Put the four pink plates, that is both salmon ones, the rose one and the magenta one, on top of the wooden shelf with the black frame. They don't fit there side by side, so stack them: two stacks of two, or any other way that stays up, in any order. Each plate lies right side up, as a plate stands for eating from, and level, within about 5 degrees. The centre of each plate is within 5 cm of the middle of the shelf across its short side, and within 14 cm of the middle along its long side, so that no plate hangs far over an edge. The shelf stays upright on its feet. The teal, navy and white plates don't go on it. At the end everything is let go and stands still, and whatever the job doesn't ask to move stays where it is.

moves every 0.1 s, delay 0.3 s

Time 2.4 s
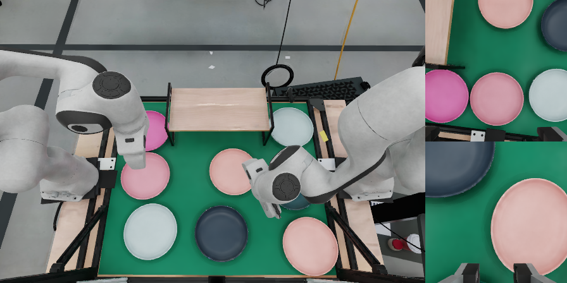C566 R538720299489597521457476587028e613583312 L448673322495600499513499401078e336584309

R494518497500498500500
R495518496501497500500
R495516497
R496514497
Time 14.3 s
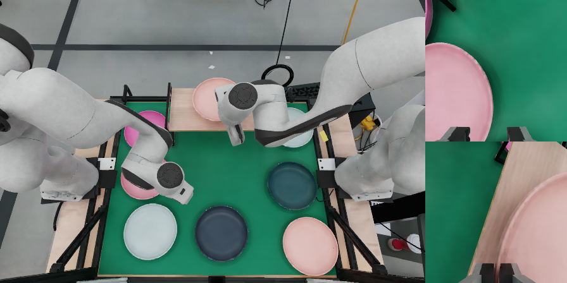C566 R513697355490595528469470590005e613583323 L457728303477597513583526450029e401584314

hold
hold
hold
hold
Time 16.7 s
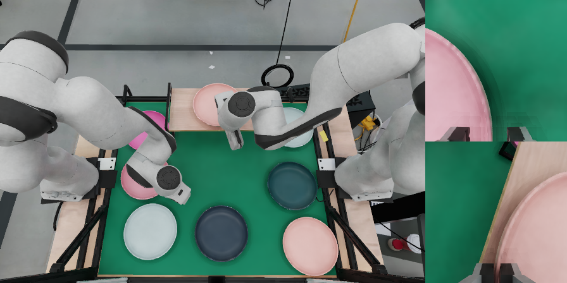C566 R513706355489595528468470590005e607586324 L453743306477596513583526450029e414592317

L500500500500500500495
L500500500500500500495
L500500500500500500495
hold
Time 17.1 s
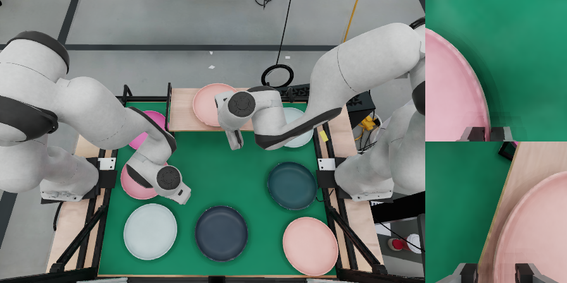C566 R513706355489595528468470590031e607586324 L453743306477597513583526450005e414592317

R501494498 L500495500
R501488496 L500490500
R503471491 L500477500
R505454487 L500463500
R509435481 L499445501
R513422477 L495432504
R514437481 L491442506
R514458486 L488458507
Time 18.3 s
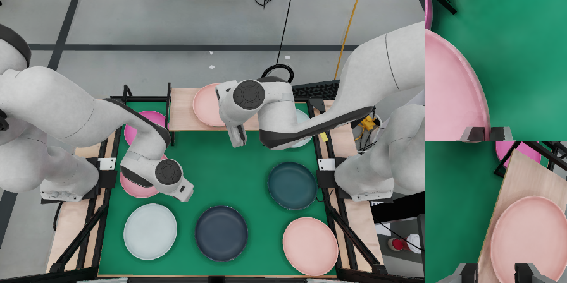C566 R513684349486595530470468590031e621580319 L457727305480597512584524451005e400583314

R505497498499500497500 L491493503
R503495499 L495493502
R502495500 L498494501
R500496501 L499497500
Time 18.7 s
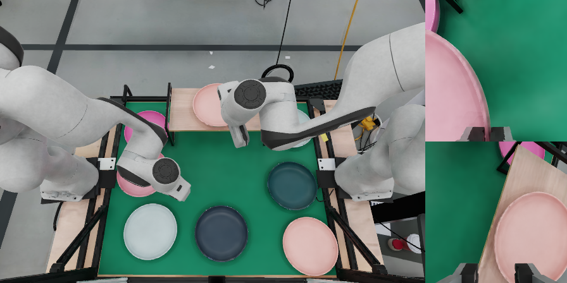C566 R515684348489595528469470590031e622580319 L454726305478597512583525450005e397582313

R500498502
hold
L501502500
L501502499
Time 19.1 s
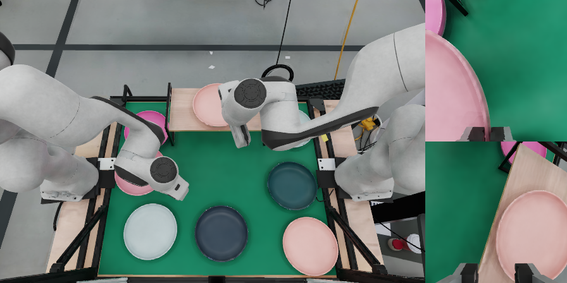C566 R515683348490595528469470590031e623579318 L453724306478597513583526450005e394581313

L502502499
L502502499
L502502499
L502502499
L502502499
L502502499
L502502499
R506507488498497499500 L507489498499503501495
R512512477496494499500 L513475496500507501495
R519517466494492498500 L517461495500510501495
R523517460493490499500 L518451495501512500495
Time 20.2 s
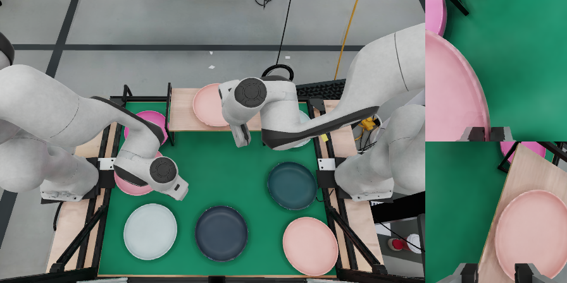C566 R516683348490595528469470590031e624579318 L453724306477597513582526450005e394581312

R525516458493490499500 L517445496502514499495
R520509469494492501500 L510455497502511499495
R521508470494492501500 L510456499502511499495
R521509469494492501500 L511456500502512500495
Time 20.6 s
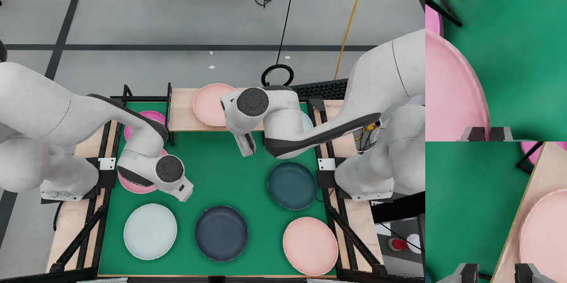C566 R520689340493597522462477589031e624579317 L458717305477596513578527443005e390580311

R524512464494491500500 L514452502501513501495
R520509470495492501500 L512460501501511500495
R521510468495492501500 L514459504501511500495
R521511468494491500500 L516460508501512500495
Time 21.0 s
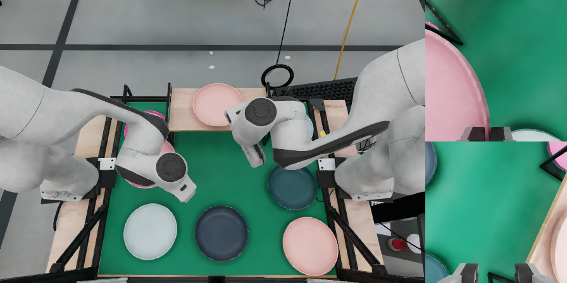C566 R525693331494599516454483587031e627579316 L463705305479596517571527434005e383578309

R524513464494491500500 L520457511501513501495
R519510470495492500500 L516464511501511500495
R520510469495492500500 L520466516502512500495
R520511468494492500500 L522469522503513500495
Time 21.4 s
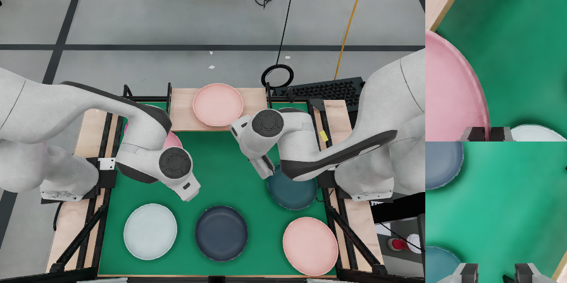C566 R531697321496599510447490584031e628578314 L468694306481596519563527427005e379578308

R522513465494491500500 L526468527503515500495
R518511472495493500500 L522474524503512500495
R519512471495492500500 L524479528503512501495
R520513469495492500500 L527484532503513501495
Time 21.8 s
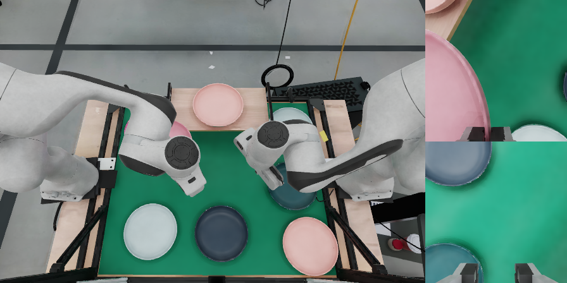C566 R537702312500600504441496580031e629578313 L475685309484596521554526420005e378578308

R522515465494491499500 L531487537503515501495
R517513472496493500500 L527491531503512502495
R517514471496492499500 L528496533503512501495
R517517470495492499500 L529501535503513501495
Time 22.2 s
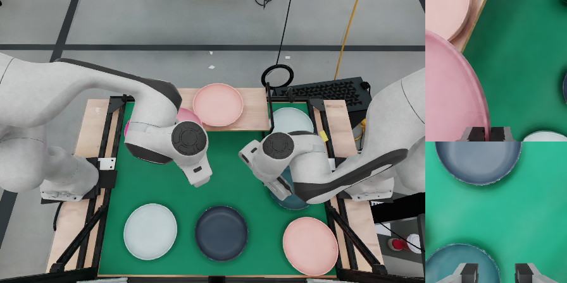C566 R543706303503600499435503576031e629578312 L482679317487596523544527414005e379578309

R519520466494491498500 L532503539503515501495
R515518472495493499500 L528503533503513500495
R516520471496492498500 L528508534503513499495
R516521470496492498500 L528512535503514499495
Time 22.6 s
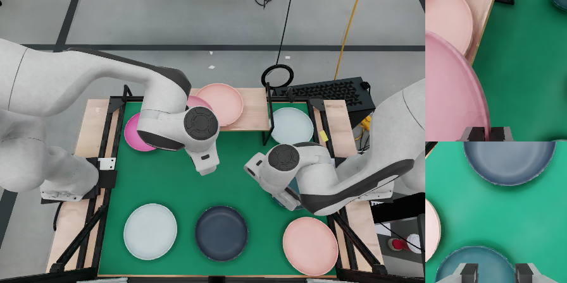C566 R549710293507600495429508570031e629578310 L488677326488596526533528410005e384579312

R518523466495491497500 L530515539502515498495
R514520472496493498500 L525513532502512499495
R514521473496493498500 L524516532502512499495
R513520475497493498500 L522517530502512498495
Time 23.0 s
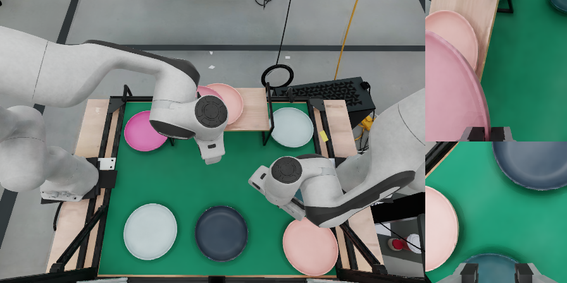C566 R555714284512599491424515564031e626579309 L495680335491596528521529407005e390580315

R512520476497494498500 L522517528503512498495
R510518477497494498500 L519516526503511498495
R506515482497496499500 L516512520502508498495
R502514485498496500500 L513511515502507498495
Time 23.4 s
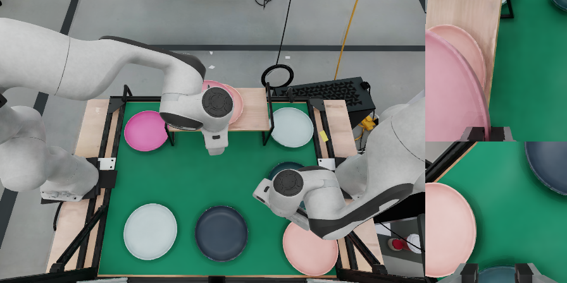C566 R560719276517598488421521558031e622580306 L500685344494596529512529405005e396582319

R500513488498497500500 L511509512502507498495
R499512489498497500500 L510508511503506498495
R498511489 L509508510502506498495
R498511490 L508507510502505498495
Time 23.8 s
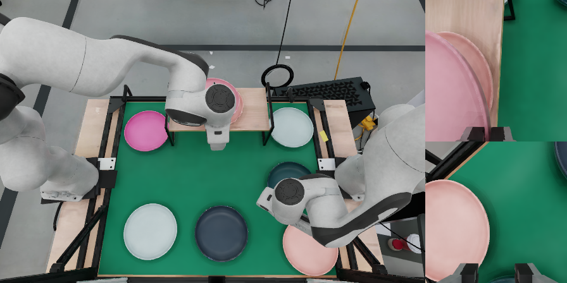C566 R564723272521597487419524553031e619581305 L503689350496596529505529405005e400584322

R498511490499498501500 L508507510502505498495
R499511490 L508507510502505498495
R498509491498498501500 L508506508502505498495
R496507493 L507503506502504498495
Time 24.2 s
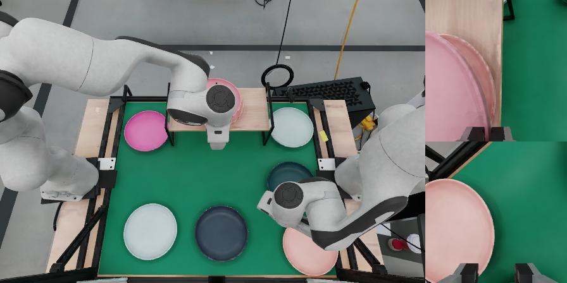C566 R566725270523597487418526551031e617582304 L504692351496596529502529404005e402585323

R495505495 L506501505502503498495
R494504496 L506499504502503498495
R494504496 L506498504503503497495
R494504497 L505498504503502497495
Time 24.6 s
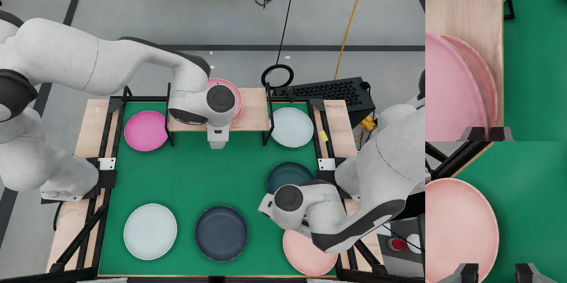C566 R567727268524596486418527550031e615583303 L505694353497596529500529404005e403586324

R495504497 L504499503502501498495
R497503498 L502500502
R498502499
hold
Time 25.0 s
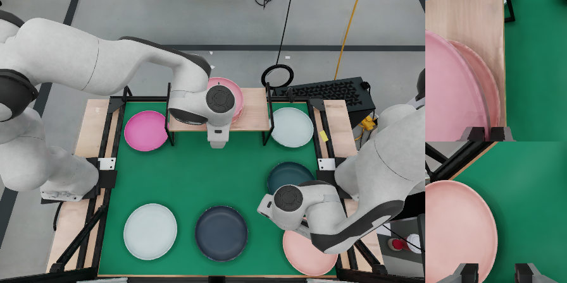C566 R566727268523596486417527549031e614583303 L506694354499595531498531405005e403586324

hold
hold
hold
hold
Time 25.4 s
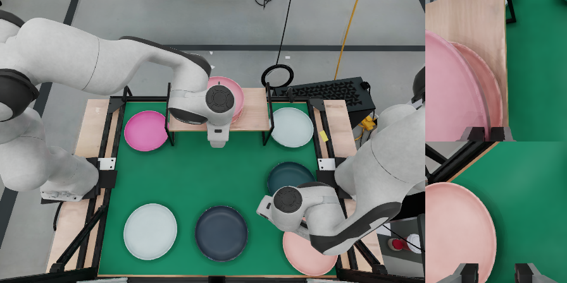C566 R565728267522596486417527549031e613584302 L506694354500595531498531405005e403586324

hold
hold
hold
R504512497 L501507501
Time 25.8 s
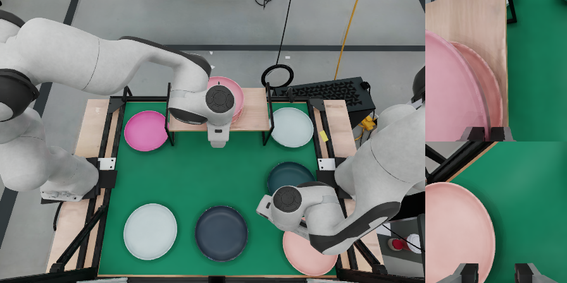C566 R565728267522596486417526549031e613584302 L506694354500595531499531405005e403586324

R508525493 L502514502501501500495
R511538491 L502522502
R514547491 L502526502
R512543492 L501524501
R509535493 L500520501
R504522493 L500511500
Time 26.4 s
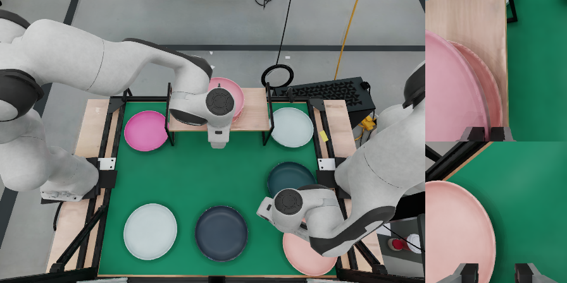C566 R566733266521597486417526549031e608586300 L506697355500595532498532405005e405587325

R500511494 L500505500
R499504494
R499501495
R499500495
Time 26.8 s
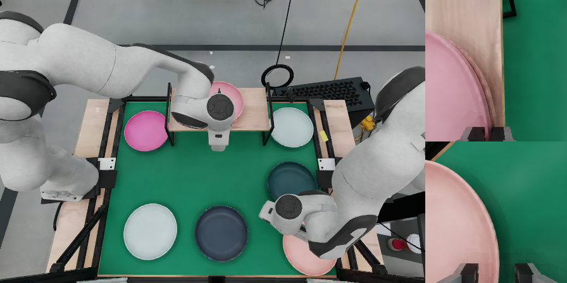C566 R570743265522597487417526549031e599591298 L506703355500595532498532405005e408589326

R500500496
R500501497
hold
hold
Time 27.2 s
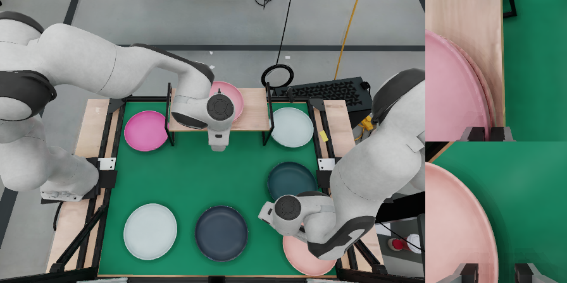C566 R569743265522597486417526549031e598592297 L506703355500595532498532405005e408589326

hold
R499501501500500500470 L499500500500500500525
R499500500500500500470 L499500500500500500525
R500500500500500500485 L499500500500500500523
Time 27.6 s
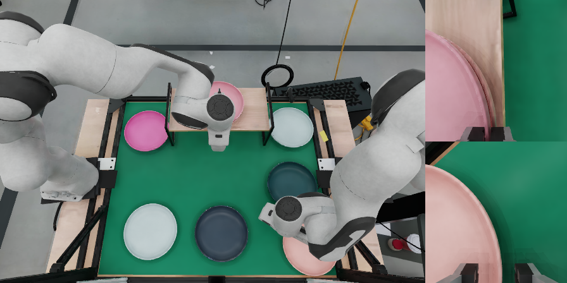C566 R570743264522597486417526549031e598592297 L507703355500595532498532405005e408589326

hold
hold
hold
hold
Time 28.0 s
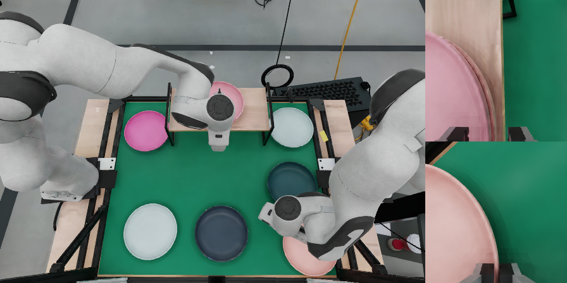C566 R569743264522596486417526549004e598592298 L507703355500595532498532405031e408589326

R500495500 L499494498
R500490500 L499489496
R500476500 L499472490
R500462500 L499455485
R501445501 L497436479
R503432502 L495423474
R506442505 L493439479
R509458507 L492460485499501503500
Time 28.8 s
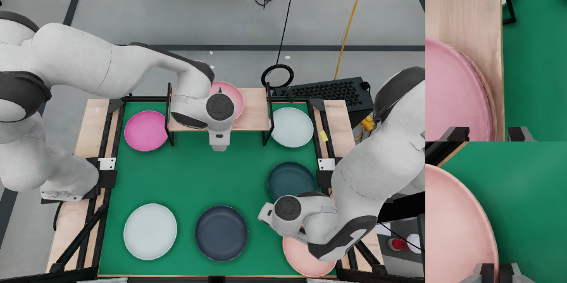C566 R568740263522596485417527549004e601590298 L508698353502594533499533406030e406587324

R512476508503501500496 L491483492498501504500
R513488508503501499496 L492497496497501505500
R511493507503501498496 L492502497497501505500
R509494506503501498496 L493501497497501504500
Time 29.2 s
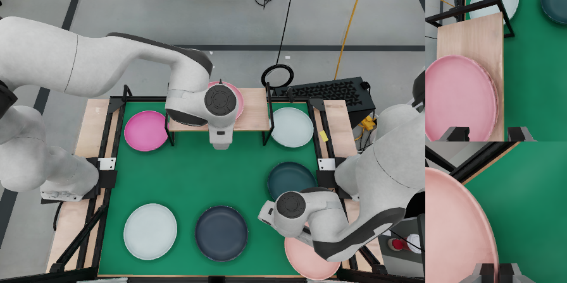C566 R566727262521596484416526548005e613584301 L508681348503594535500535406030e398583320

R507493504 L495500497498501503500
R504493503 L497499498
R502495502 L498498499
R500497501 L499498500
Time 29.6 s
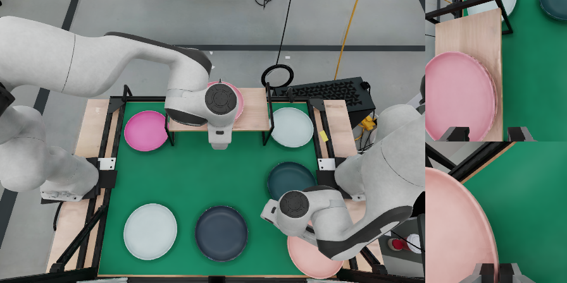C566 R569726263522596485417527549005e616582302 L507681348501594533499533406030e397583320

L500497501
L500497502
R500502499 L500497501
R500502499 L500498501
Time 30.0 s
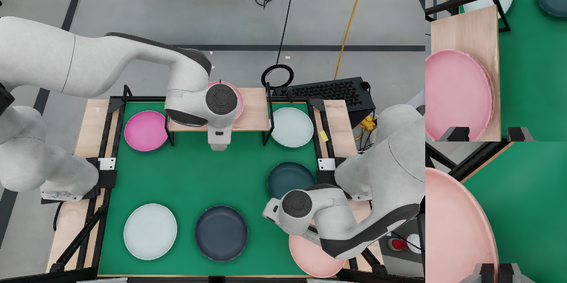C566 R569724264522597486417526550005e619581302 L506681347499595532498532405030e397583320

R500502499
R499502499
R499502499
R499502499
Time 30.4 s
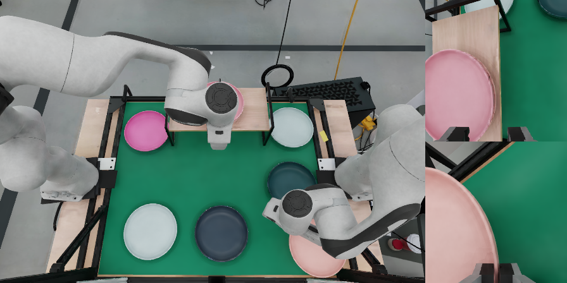C566 R569724264522597486417526550005e619581302 L506681347500595532498532405030e397583320

R499502499
R485501502499496499496 L491502505498499500500
R470500505499492499496 L482503511497499500500
R470500505499492499496 L482503511497500500500
R461499506498491499496 L476504514496500499500
R456499507498489498496 L472504514495501499500
R450498509498487498496 L468506516494501498500
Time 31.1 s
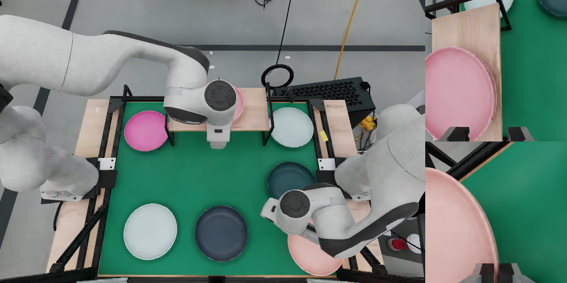C566 R567724265522597488415525547005e618582303 L505681349499595531498531405030e396582320

R460499506498490498496 L474505513496501497500
R459497507498489498496 L473505514496501497500
R458495507498488498496 L471505514495501497500
R453491509498486498496 L467505516494501497500
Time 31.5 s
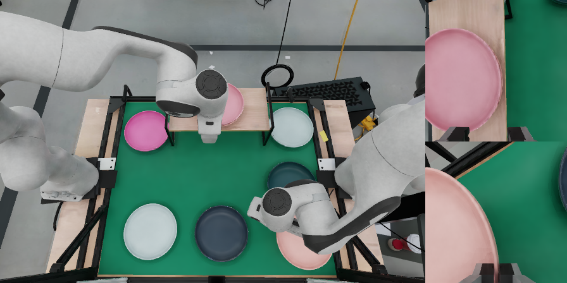C566 R556722268524597490411526539005e613583304 L497682353496596527498526404030e392581320

R460492507498489499496 L473504514496500496500
R461488509498488499496 L471504516496500496500
R462484512498486498496 L470504515496500496500
R460478514499484498496 L467505517495501496500
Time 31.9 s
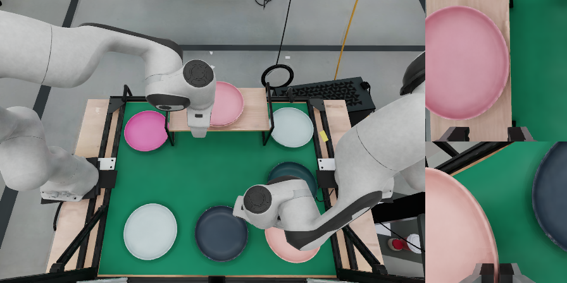C566 R545720271525596492408527529005e608585305 L490683357496598522498521402030e387580319

R466481511498488499496 L473504514496501496500
R471477514498487499496 L472504515496501496500
R476474518498486498496 L471504515496501497500
R477469523499483498496 L468506517495500497500
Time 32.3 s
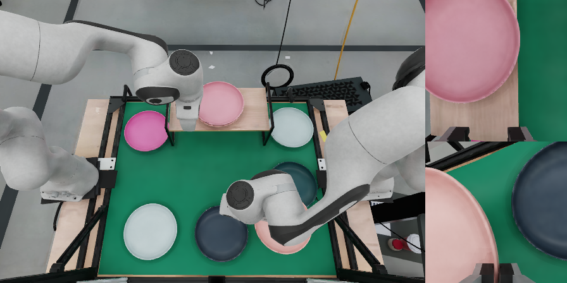C566 R535715274527596495406527518005e606586306 L481684362496599517498517401030e383578318

R481473519498487499496 L474505514496500497500
R483470523498486499496 L473506515496500496500
R487468526498485499496 L473507516496500496500
R487465532499483499496 L469508518495500496500
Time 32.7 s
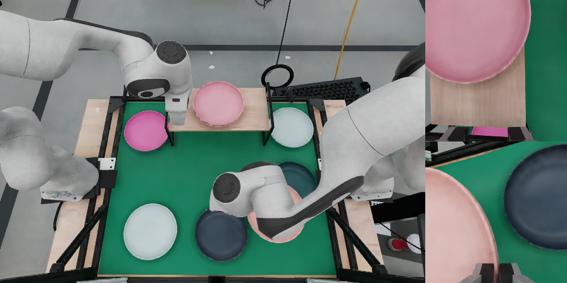C566 R529708280529596499404529507005e606586308 L473685366496599512498512401030e378578318

R490470526499486500496 L475507516497500497500
R489471529498485500496 L475509517497500497500
R489473531498484499496 L475510517496500497500
R487473537499482499496 L472513519495500496500
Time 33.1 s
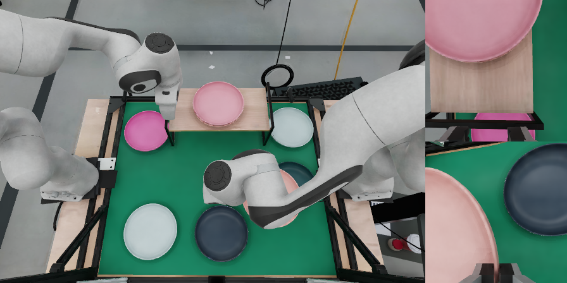C566 R525701288530595502405530494005e607585309 L465687371496600506498506400030e375577318

R488478529499486499496 L477511516497500496500
R487480531498485499496 L477513518497500497500
R485481533498484499496 L477515518497500497500
R483480538498482499496 L475518520496500497500
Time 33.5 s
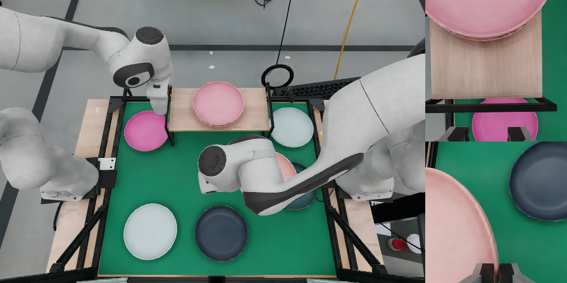C566 R521695298530595507407531481005e609584311 L457690376496600501499501400030e374577318

R486484530499485499496 L480516517497500497500
R484486531499485499496 L481520518497500497500
R482488533499484499496 L481523520497500498500
R479488537499482499496 L479528522496500498500
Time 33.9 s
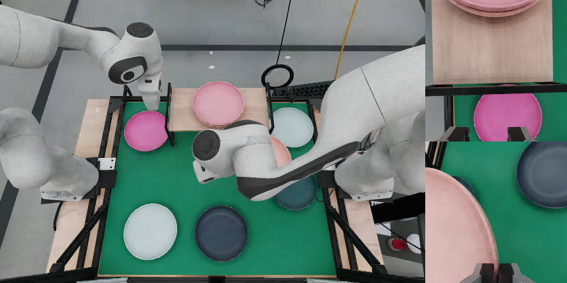C566 R518690308529595511410531468005e609584313 L450693380497600496498496400030e373577320

R481491530498485498496 L484524520
R479494532498485498496 L484527520497499499500
R477496533498484498496 L484529520497500499500
R474497538499482498496 L482532522497500499500
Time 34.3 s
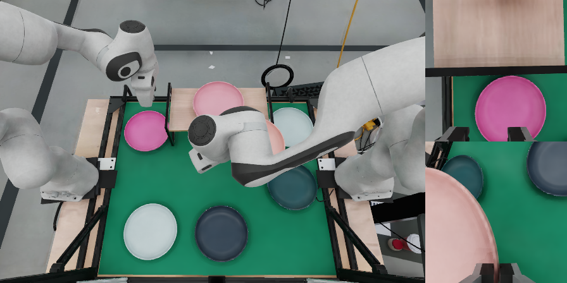C566 R514687319527595516416532456005e608584315 L443697385498600490498490400030e374578322

R478498529499486498496 L486527520
R477499531499485498496 L486530520498499500500
R475500533499484498496 L487532520497499500500
R472501538499481499496 L486536521497500500500
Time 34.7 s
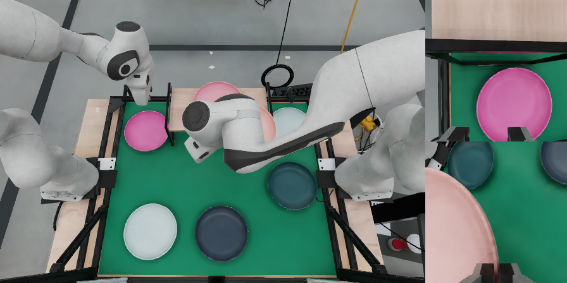C566 R509685329526595520423533445005e606586317 L438704388499599485498485401030e377579326

R475501531498485499496 L489531520
R474503531498485500496 L491532518499500501500
R474505529498486500496 L494530516499500500500
R474506528499486501496 L495529514499499500500
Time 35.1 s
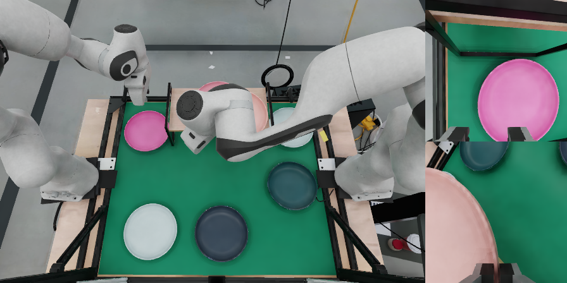C566 R505685340525594524432535435005e602588319 L433711391499598480498480402030e382580330

R475506525499487501496 L495528514499499500500
R478505519499489501496 L496523513
R480505515498490501496 L497521512500500501500
R482506512498491502496 L499518511
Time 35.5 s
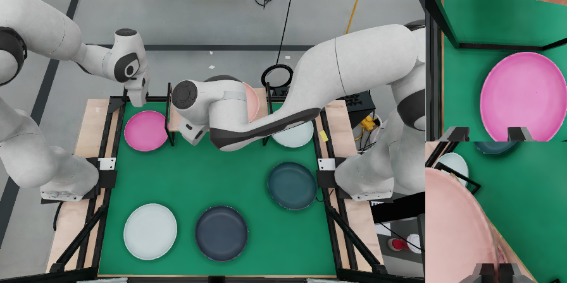C566 R501686348524593526440536428005e599590322 L431718392499597476498476403030e387582335

R483506510498492502496 L500517509
R484506510499493502496 L500516508
R485505509499493502496 L500515508501500500500
R485505509499493502496 L500515508
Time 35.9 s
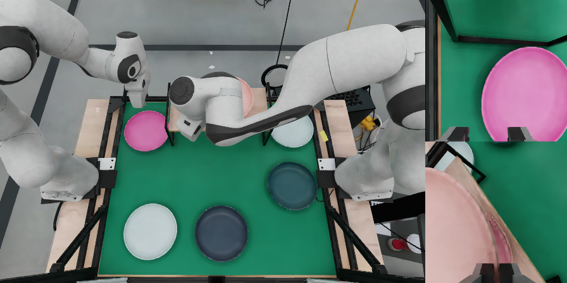C566 R498688353522593528446536424005e596592323 L430722393499597474498474404030e390584338

R485505509499493502496 L500515508
R486504507499494502496 L500513509
R488503505499495502496 L500511509
R489501502499496502496 L500509509
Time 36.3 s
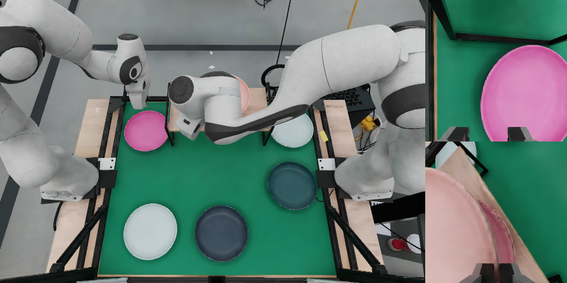C566 R496689356521593529449536422005e595593324 L429725393499596473498473404030e392585340

R489500501498497502496 L501508509
R490500501498497502496 L501507508
R490500501498497502496 L500506507
R491501500498498501496 L500505505
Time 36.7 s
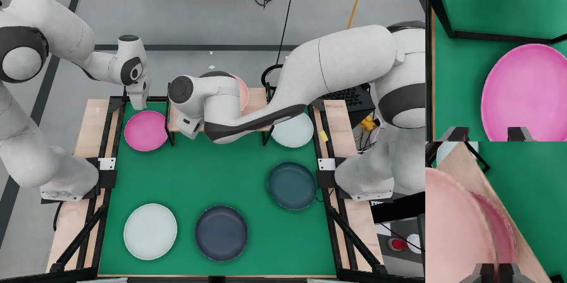C566 R496690357521593530450536421005e594593324 L429726393499596472498472404030e393586341

R494501500 L500503503
R496501499
R498501498
R500500497
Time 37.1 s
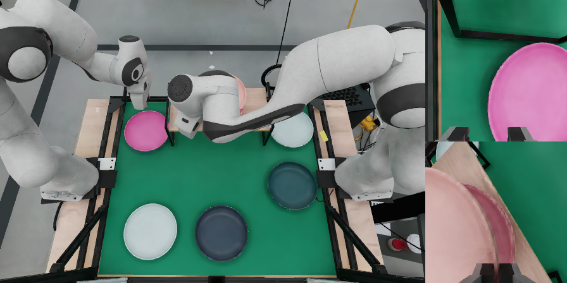C566 R494690357519594530452535420005e594594325 L429728395499597474498474403030e395587342

R501499497 L500498499
R501499498 L500498499
R502499499 L500498499
R502499500 L500498499
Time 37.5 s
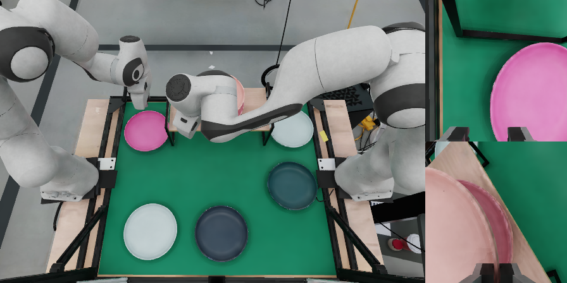C566 R493690357519594529452534419005e593594325 L429728395499597475498475403030e395587342

R502499500 L500498499
R502499500 L500498499
R502499500 L500498499
R502499499 L500498499
R503506499 L500511496
R503513498501499500496 L500524493
R503520498 L500537491
R503527499 L498548489
R502526500 L496545491
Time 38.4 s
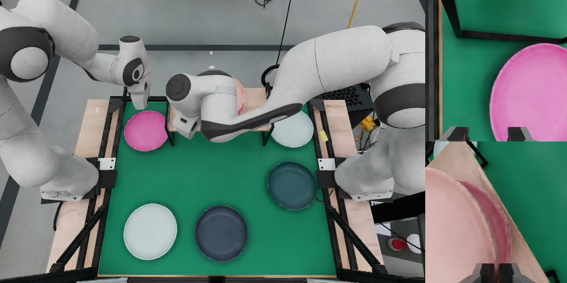C566 R493691357519594528452534419005e593594325 L430729395500597474498474403030e396588343

R501523501 L496538493
R500515502 L497525498
R500509502 L499514501
R500505502503501501496 L500507504
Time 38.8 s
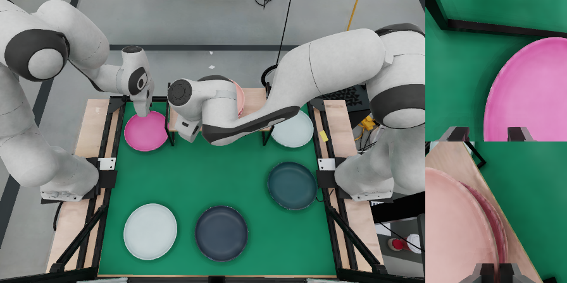C566 R493696356520594527453533418005e592595325 L430738391500597474498474403030e400591346

R500503502503501501496 L500505504
R500503502503501501496 L500505503
R500503502503501501496 L500505502
R500503502 L500505502
